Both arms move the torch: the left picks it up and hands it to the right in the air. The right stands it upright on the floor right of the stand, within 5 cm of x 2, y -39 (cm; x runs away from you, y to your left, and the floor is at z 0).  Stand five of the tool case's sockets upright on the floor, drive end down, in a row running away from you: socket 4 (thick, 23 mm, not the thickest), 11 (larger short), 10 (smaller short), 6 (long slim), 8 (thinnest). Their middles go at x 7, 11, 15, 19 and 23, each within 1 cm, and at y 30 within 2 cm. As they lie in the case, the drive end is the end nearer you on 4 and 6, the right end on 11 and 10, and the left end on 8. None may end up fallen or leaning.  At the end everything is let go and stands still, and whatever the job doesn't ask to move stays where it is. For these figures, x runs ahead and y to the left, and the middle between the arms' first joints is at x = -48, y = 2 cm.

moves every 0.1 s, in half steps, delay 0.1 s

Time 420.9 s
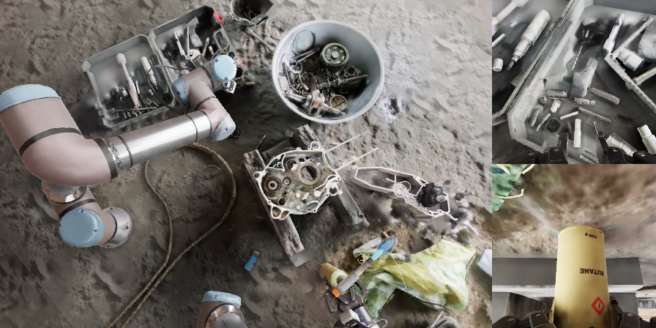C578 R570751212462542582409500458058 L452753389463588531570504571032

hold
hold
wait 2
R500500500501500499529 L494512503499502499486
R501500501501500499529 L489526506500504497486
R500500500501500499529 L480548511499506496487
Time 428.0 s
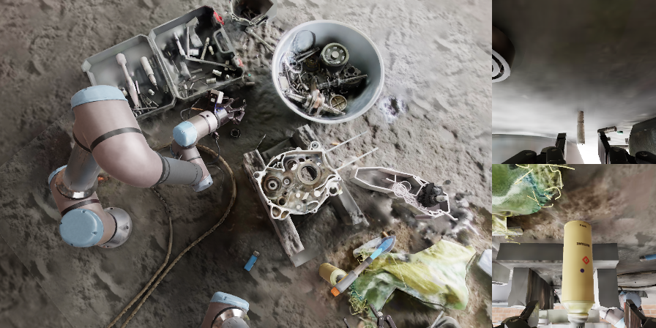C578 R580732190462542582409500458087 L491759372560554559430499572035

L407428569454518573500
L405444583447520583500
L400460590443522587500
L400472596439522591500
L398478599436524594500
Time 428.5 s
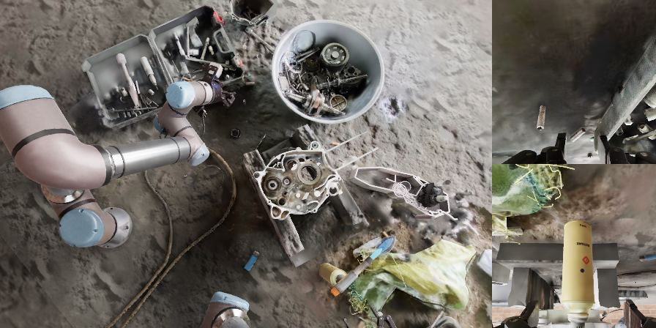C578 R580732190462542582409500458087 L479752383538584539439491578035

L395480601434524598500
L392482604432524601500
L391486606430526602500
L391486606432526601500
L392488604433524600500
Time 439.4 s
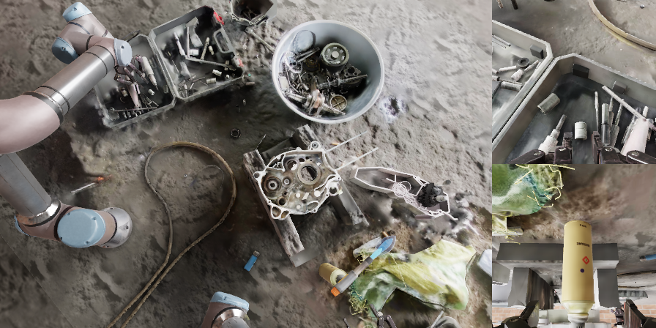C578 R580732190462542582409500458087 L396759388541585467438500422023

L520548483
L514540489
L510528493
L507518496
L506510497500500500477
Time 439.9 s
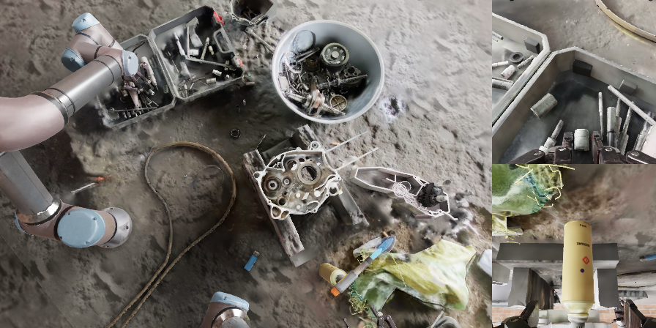C578 R580732190462542582409500458087 L398765386541585468439499421023

L504506499500500500477
L503502497500500500477
hold
L501500499500500500484
L501498499500500500484
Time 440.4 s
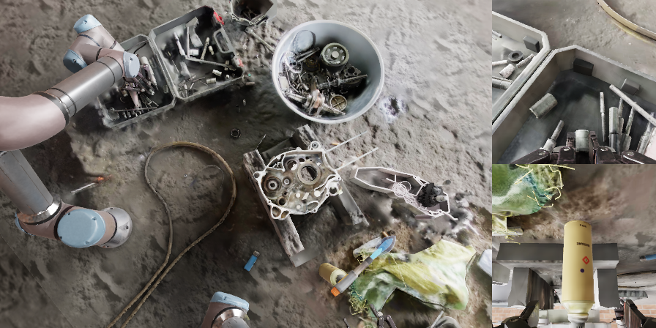C578 R580732190462542582409500458087 L398766386541585468439500421016

L500498500500502500484
L499498499
L496478501
L494458503
L506420500518514501490
L520384500537526502490
L563398484558542504490
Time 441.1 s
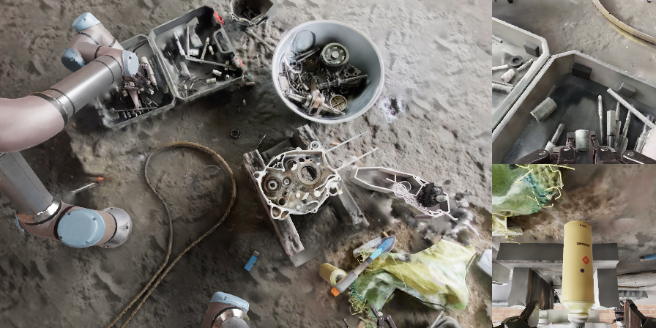C578 R580732190462542582409500458087 L399760386540586469436502423016

L603420469574556505490
L637452458585564505490
L661474450591568505490
L673488446595570503490
L681494442596572505490
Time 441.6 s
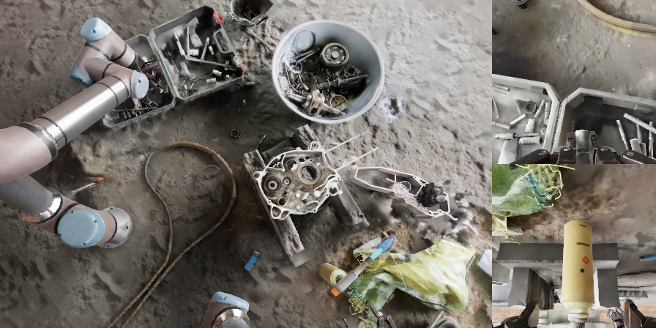C578 R580732190462542582409500458087 L417752380532595496416526452016

L685496440596572505490
L686496439596572505490
L686496439596572505490
L688494440598572503490
L689494439598572503490
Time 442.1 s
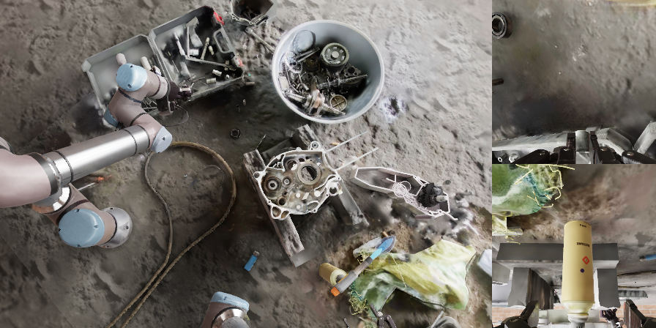C578 R580732190462542582409500458087 L446753372534589531406535504016

L688498437596572505490
L680506439595572503490
L671516440593570505490
L634546452585564505490
L600572464578558504490
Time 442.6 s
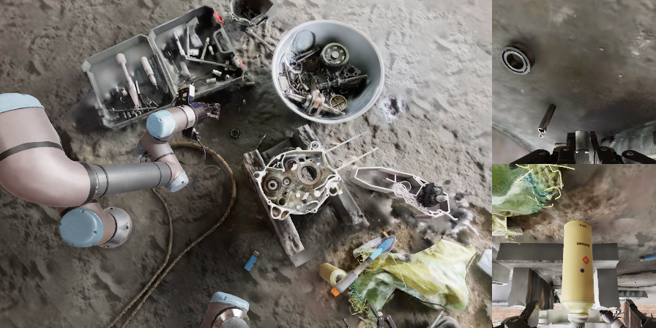C578 R580732190462542582409500458087 L473754363550568554417519553016

L561582478561544504490
L532582487545532502490
L514568494528520503490
L507554499517510500490
L503534500508504500490
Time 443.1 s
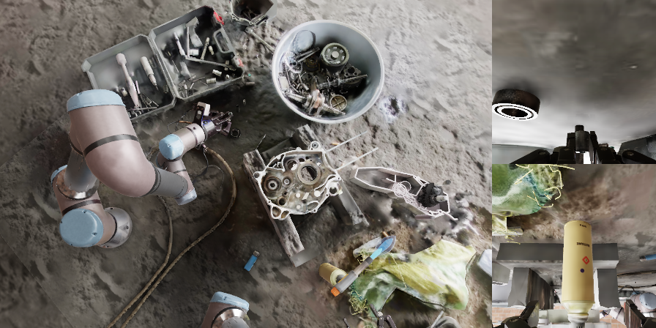C578 R580732190462542582409500458087 L481766360560554559429501570016

L501520501
L500510503503500500524
L501504504501500501524
L501500504501500501524
L501498504500500500524
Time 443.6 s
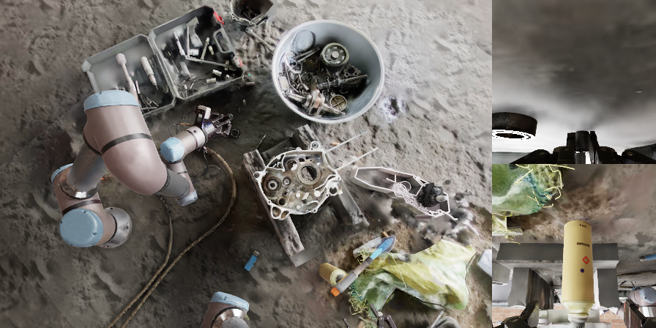C578 R580732190462542582409500458087 L481769360560553560430500571019

L500498503500500500521
hold
hold
hold
hold
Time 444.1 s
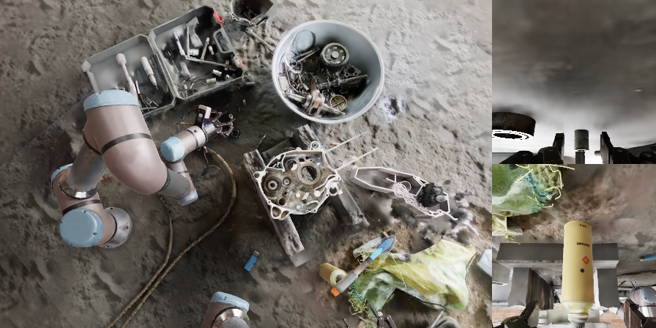C578 R580732190462542582409500458087 L481768360560553560430500571040

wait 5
L491486489
L481470479
L459434485496504507514
L441406495492508514514
L404394526481518534514
L373392558471526550514
L339414578462534564505
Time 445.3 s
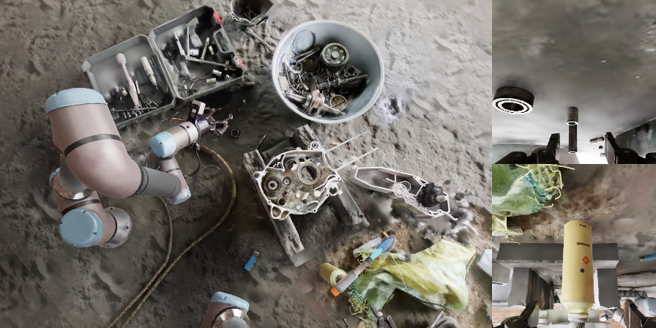C578 R580732190462542582409500458087 L473757361558561554433497574054

L313436588455538574500
L293454594451542581500
L276464597447544585500
L268472597446546587500
L260474598444546588500
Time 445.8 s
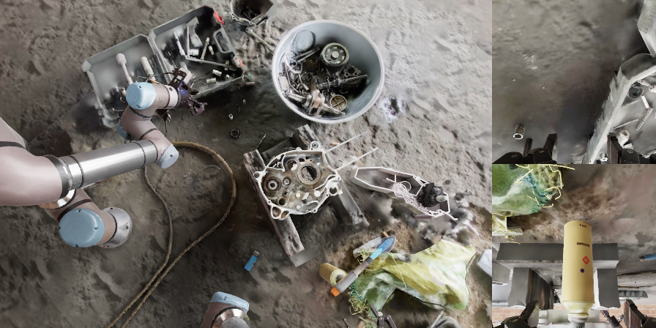C578 R580732190462542582409500458087 L448750374537588530450492586054

L276488588447542580500
L296502580453538571500
L335514559462530555500
L379522544472522540500
L424520526482514524500
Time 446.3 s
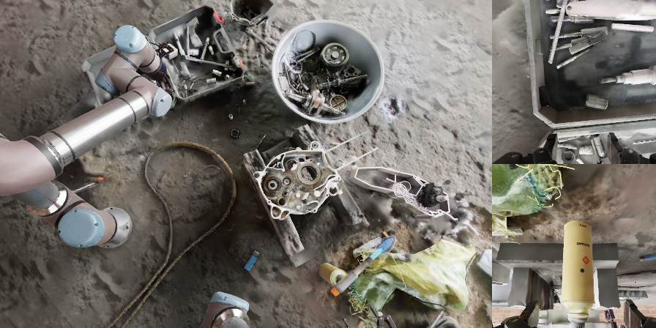C578 R580732190462542582409500458087 L419750386506600504469498595054

L456514516490508513500
L477510509496504507500
L489506506
L494504503
L497502503
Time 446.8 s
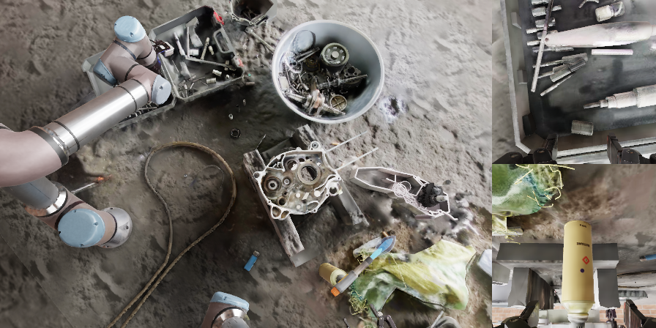C578 R580732190462542582409500458087 L414752388500600500472500596054

hold
hold
hold
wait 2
L500518500500500500485
L500534500500500500485
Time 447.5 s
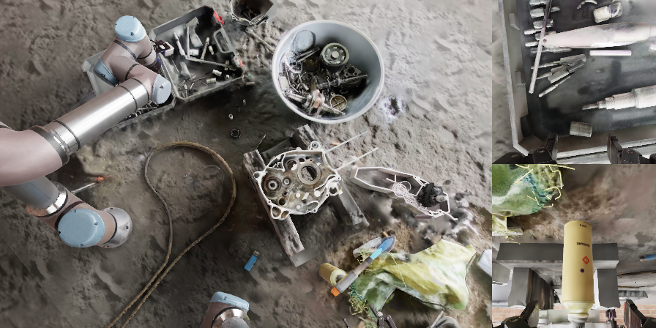C578 R580732190462542582409500458087 L413752388500600500472500596054

L499560501500502500485
L497578500
L497578500500502500495
L499570499
L499556499
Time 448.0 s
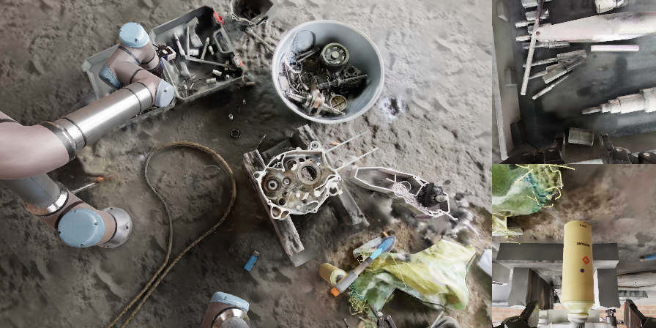C578 R580732190462542582409500458087 L413761389500600500473500596039

L499544499
L499530499
L499520499
L499512499500500500460
L500506500500500500460
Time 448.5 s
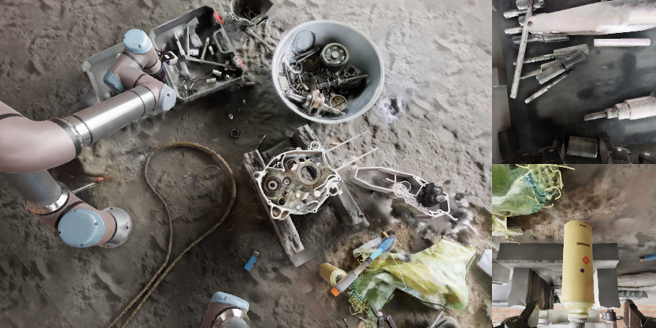C578 R580732190462542582409500458087 L413767388500600500473500596040

L500504500500500500460
hold
L497488492500504500469
L496476484500508500469
L490478462500520500469
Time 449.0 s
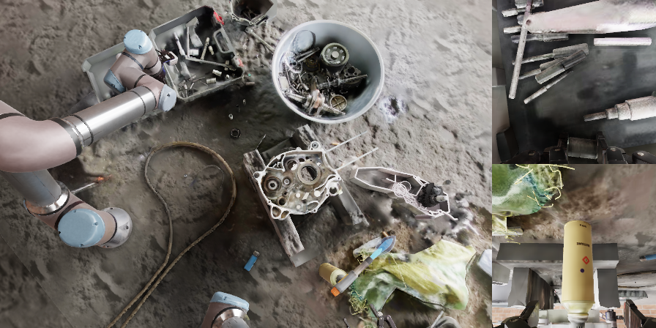C578 R580732190462542582409500458087 L413767388500600500474500596031

L485480441500532500490
L488498446500530500490
L491512458500522500490
L496514473500514500490
L498510487500508500490
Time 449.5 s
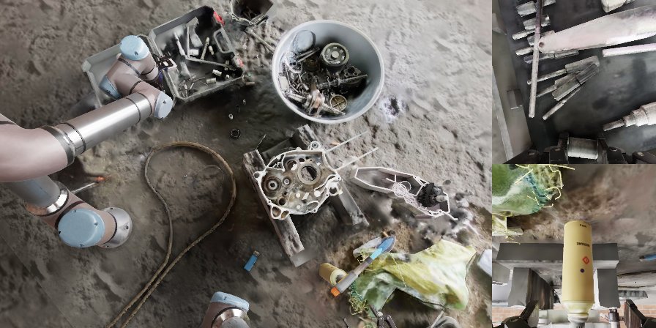C578 R580732190462542582409500458087 L411766381500600500486500599031

L501504493500504500514
L501500499501502499512
L501480499501500499512
L501460499500500500512
L501438501494486503512
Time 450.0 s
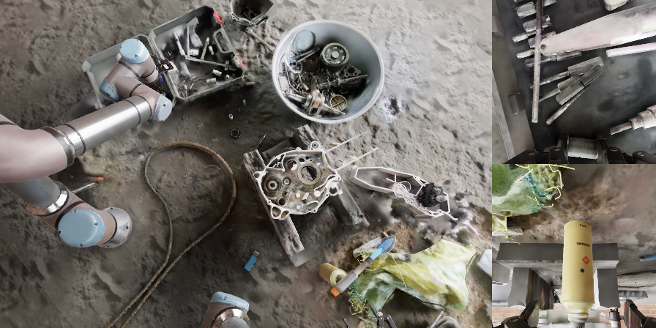C578 R580732190462542582409500458087 L411766381500600500488500599044

L501422504490472507500
L502432510483448514500
L502446513478426520500
L500462514473412524500
L500476514469402526500
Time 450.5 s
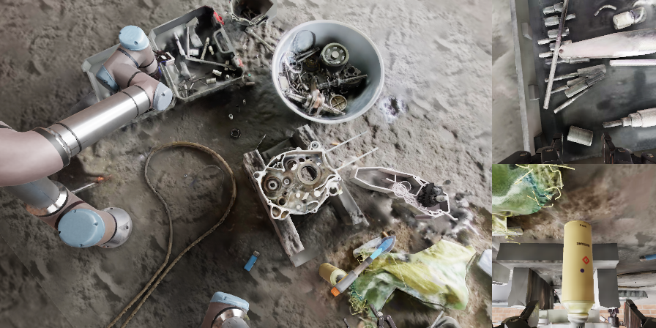C578 R580732190462542582409500458087 L411757382494599491465506593043

L502482516468396527500
L502484516466394529500
L502486516465392530500
L502486516465392530500
L503486517466396529500
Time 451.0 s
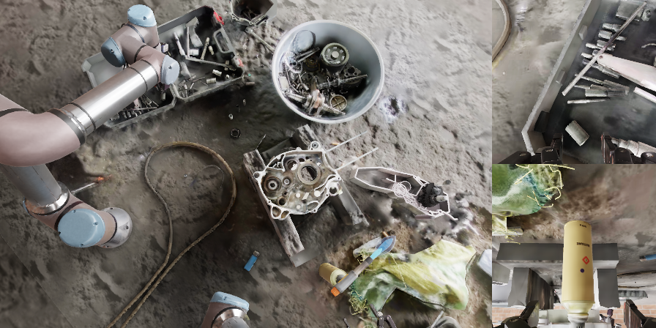C578 R580732190462542582409500458087 L411755384491595470420511559043

L503486517466398529500
L503488514472410526500
L502488513475422523500
L502490510480438517500
L503492508483450514500
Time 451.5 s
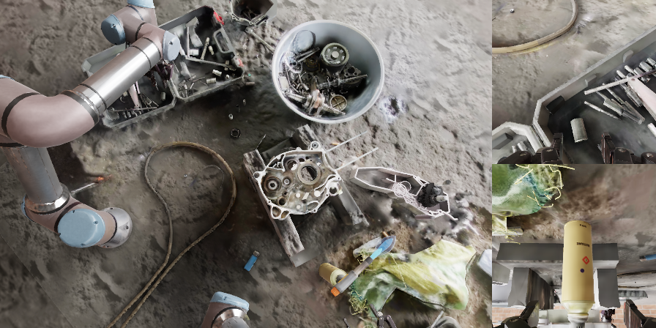C578 R580732190462542582409500458087 L411754386497588453401504514043

L503494506489466509500
L501496504492478506500
L501496501496488504500
L501496501499494501500
hold
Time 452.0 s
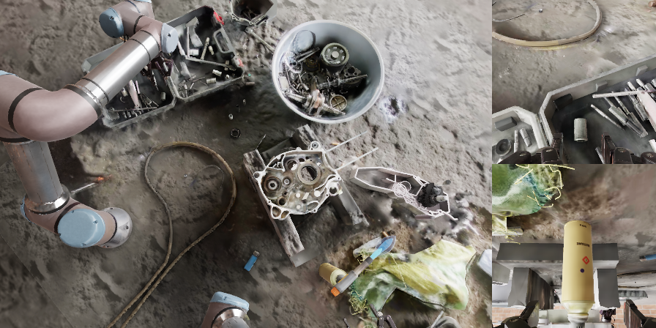C578 R580732190462542582409500458087 L411753387501586448400501500043

hold
hold
L501512490500498500483
L500526480500496500483
L500546466500494500483
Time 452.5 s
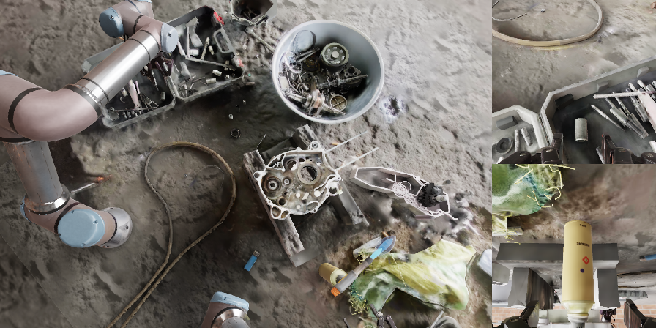C578 R580732190462542582409500458087 L412754387501586448400501499043

L500560458500494500490
L500560460500496500493
L501556467
L500546477
L501538484
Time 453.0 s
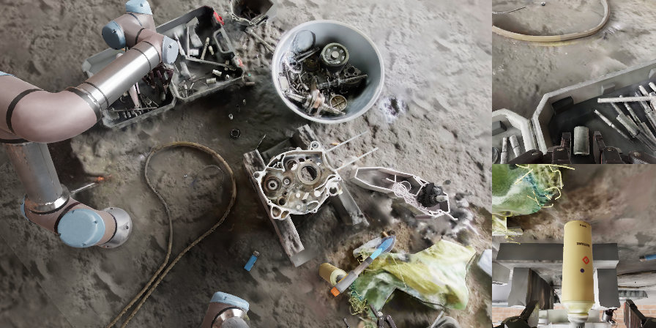C578 R580732190462542582409500458087 L411762381502585448400500496026

L501526490
L501518493
L501512496499500501474
L500508497500500500474
L500504497500500500474
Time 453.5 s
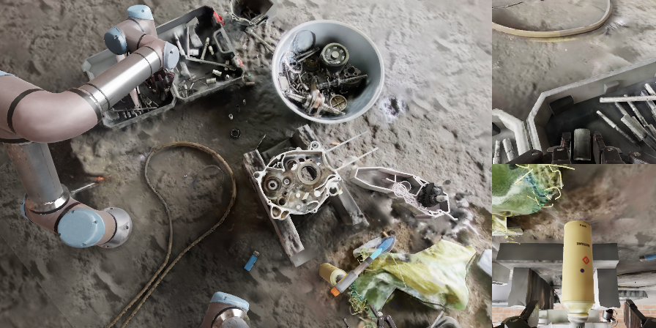C578 R580732190462542582409500458087 L411765380503585448400500496026

hold
L500500500500500500481
L500500500500500500481
L500500500500500500481
hold
L500482503
L500462506
L510424501514506494490
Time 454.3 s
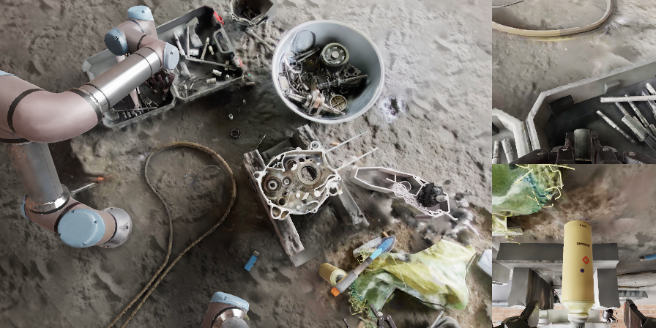C578 R580732190462542582409500458087 L411765380502585448400500496018

L520388500530512490490
L556396483554522480490
L589418464572530472490
L621448448585538468490
L644472436592540464490
